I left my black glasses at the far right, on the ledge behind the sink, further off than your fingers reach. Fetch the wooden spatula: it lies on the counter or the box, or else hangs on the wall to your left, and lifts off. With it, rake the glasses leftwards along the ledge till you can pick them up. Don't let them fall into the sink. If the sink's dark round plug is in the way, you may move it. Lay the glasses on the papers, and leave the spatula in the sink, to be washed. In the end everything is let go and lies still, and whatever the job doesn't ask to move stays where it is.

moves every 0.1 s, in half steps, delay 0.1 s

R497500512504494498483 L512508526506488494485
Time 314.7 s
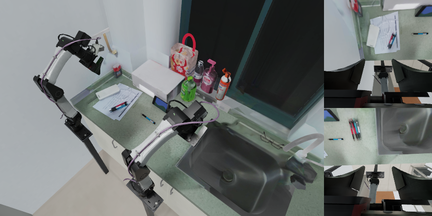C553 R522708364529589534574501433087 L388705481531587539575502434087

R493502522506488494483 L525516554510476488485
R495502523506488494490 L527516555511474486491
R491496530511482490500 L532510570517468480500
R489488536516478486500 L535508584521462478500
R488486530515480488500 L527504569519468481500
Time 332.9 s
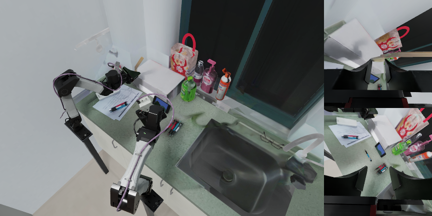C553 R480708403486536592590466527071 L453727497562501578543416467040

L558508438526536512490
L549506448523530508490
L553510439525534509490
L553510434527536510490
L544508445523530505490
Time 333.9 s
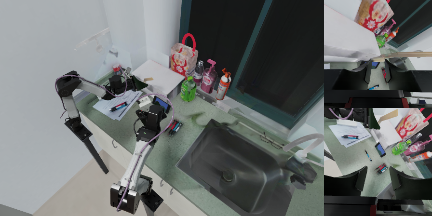C553 R480708403486536592590466527071 L467730475586500551539435434040

L535508441526530500490
L532508438526530500490
L529508443526528500490
L529508440525528497490
L524506454521524497490
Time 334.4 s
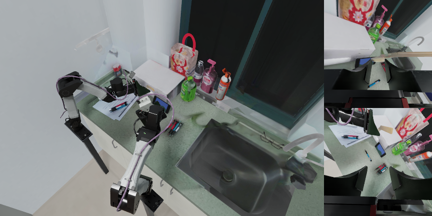C553 R480708403486536592590466527071 L471732464593500535530446421040

L520506461518520495490
L519504467516518494490
L520504465516518494490
L519506467513518494490
L516506470513516494490
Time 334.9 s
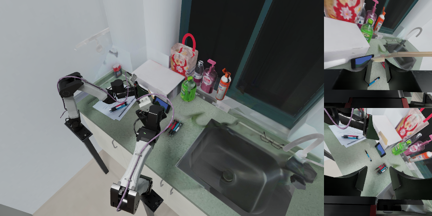C553 R480708403486536592590466527071 L473733457597499526522454414040

L515504472511514493490
L515504472511514493490
L515504472511514493490
L514504478509512494490
L511504486507510493490
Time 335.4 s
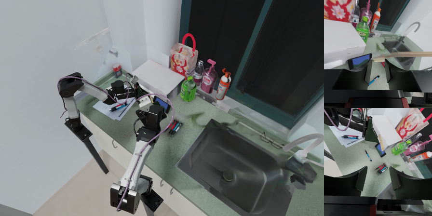C553 R480708403486536592590466527071 L474733453598499520518458411040

L511504490505508492490
L510504492504506493490
L511502493504506493490
L511502493503504492490
L511502493503506492490
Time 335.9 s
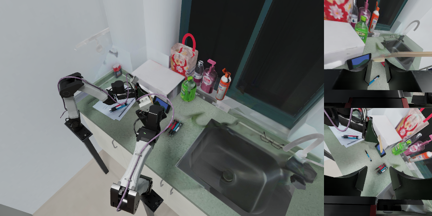C553 R480708403486536592590466527071 L475733453598499518516459410040

L511502493503506492490
L510502495503504492490
L510502495503504492490
L510502495503504492490
L510502495503504492490
L510502495503504492490
L509500494503504492490
L506492494503504492490
L503484495503504492490
L502484497503502492490
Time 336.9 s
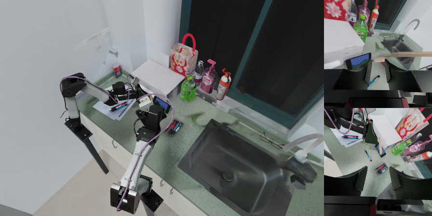C553 R480708403486536592590466527071 L476735452599498517515460410040

L501488498502502494490
L501488498
L501490498
L501492498
R497500531498500503500 L501492498
R496498559497498508500 L501492498
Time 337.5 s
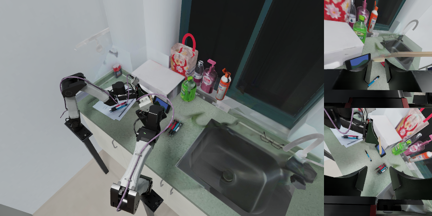C553 R480709404486536592590466527071 L476735452599497516514460410040

R496492571497498508500 L501492498
R500480571504502505475 L501492498
R498476560510504504475 L500494500
R497466553514504500484
R503466544513506499500
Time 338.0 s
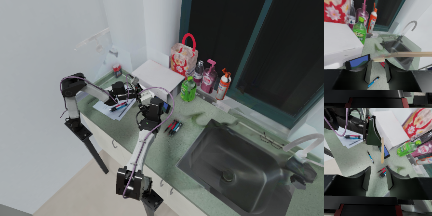C553 R478714414481542589590472533046 L476734452599496516513460409040

R505470541510506499500
R505470536510506499500
R504472535510506499500
R503476533510506499500
R504476531510506499500
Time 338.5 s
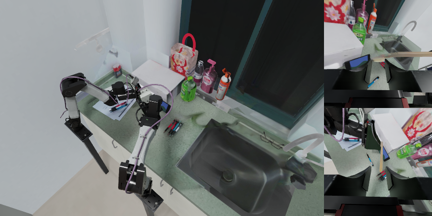C553 R477715420481541589590472532046 L476734452599495516513460409040

R504474531510504499500
R506476532510504499500
R505474527510504499500
R505470522510504499500
R505468518510506499500
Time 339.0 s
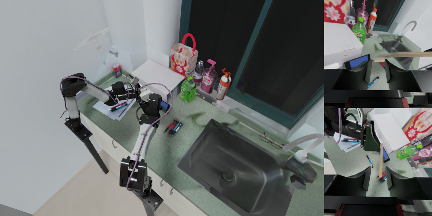C553 R477716423481541589590472532046 L476734452599495516513460409040

R505468515508506498500
R505470515508504498500
R506472513508504498500
R506474513508504498500
R506474513508504498500
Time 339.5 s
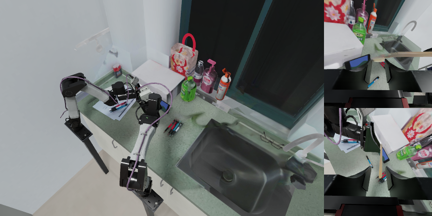C553 R477715423481540590591472532046 L476734452599495516513460409040

R506474513508504498500
R506474513507504500500
R506476513507504500500
R505478510506504499500
R505480510506504499500
R505482510506504499500
R504482509
